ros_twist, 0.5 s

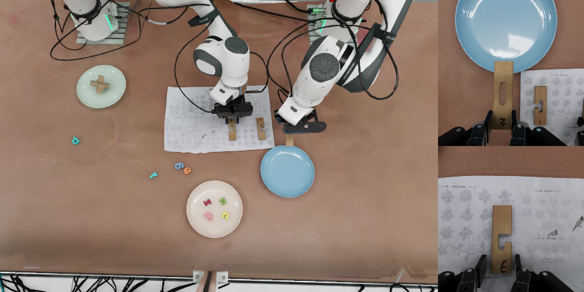R 430 71 18, 26 1 -97, 5 -100 1, 40. L 484 268 126, 0 0 -100, 6 -100 0, 28. Camera 876 25 1043, -31 0 -95, -1 100 0

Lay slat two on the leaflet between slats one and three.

right_twist: {linear: {x: -0.017, y: -0.139, z: 0.147}, angular: {x: 0.35, y: 0.25, z: -0.67}}
right_gripper: {position: 0.042}
left_twist: {linear: {x: -0.055, y: -0.127, z: -0.051}, angular: {x: 0.05, y: -0.27, z: 0.00}}
left_gripper: {position: 0.000}
